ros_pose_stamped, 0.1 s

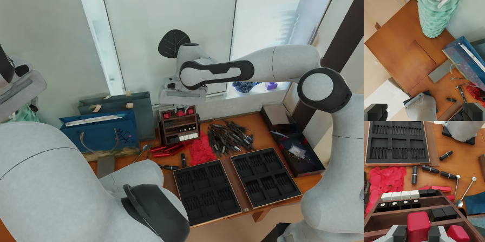R 443 180 205, -33 11 -94, -21 96 19, 19. L 102 562 507, 0 0 -100, 91 -41 0, 78. Camera -259 118 965, 65 5 -76, 8 -100 0
right_pose: {position: {x: 0.4431, y: 0.1800, z: 0.2053}, orientation: {x: 0.121, y: -0.977, z: -0.076, w: 0.161}}
right_gripper: {position: 0.0187}
left_pose: {position: {x: 0.1023, y: 0.5618, z: 0.5068}, orientation: {x: 0.840, y: 0.543, z: 0.000, w: 0.000}}
left_gripper: {position: 0.0780}

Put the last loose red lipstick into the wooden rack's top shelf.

right_pose: {position: {x: 0.4519, y: 0.1878, z: 0.1959}, orientation: {x: 0.127, y: -0.976, z: -0.070, w: 0.164}}
right_gripper: {position: 0.0140}
left_pose: {position: {x: 0.1023, y: 0.5617, z: 0.5069}, orientation: {x: 0.840, y: 0.543, z: -0.001, w: 0.000}}
